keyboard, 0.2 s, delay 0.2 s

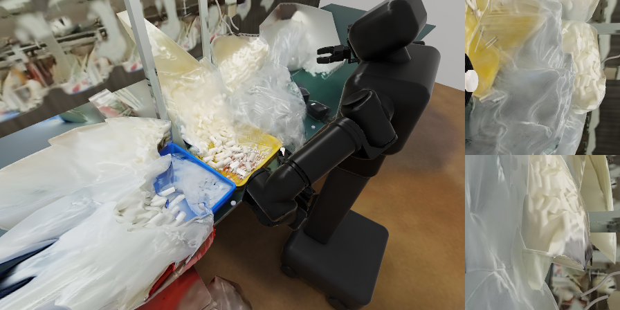R 428 547 1239, -93 27 25, 26 0 96, 94. L 213 729 714, -20 2 98, 98 -1 20, 12. Camera 765, 0 72 69, 100 0 0

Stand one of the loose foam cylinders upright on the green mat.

L> x5
